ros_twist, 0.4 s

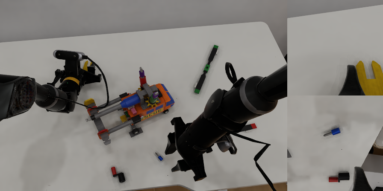R 194 -71 108, -7 35 -94, -98 -19 0, 38. L 569 159 28, 87 -23 -43, -25 -97 0, 46. Camera 19 24 718, 51 -6 -86, -11 -99 0

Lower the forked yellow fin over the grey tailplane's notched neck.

right_twist: {linear: {x: 0.000, y: 0.000, z: 0.000}, angular: {x: 0.00, y: 0.00, z: 0.00}}
right_gripper: {position: 0.038}
left_twist: {linear: {x: 0.000, y: 0.002, z: -0.027}, angular: {x: 0.00, y: 0.00, z: 0.00}}
left_gripper: {position: 0.046}
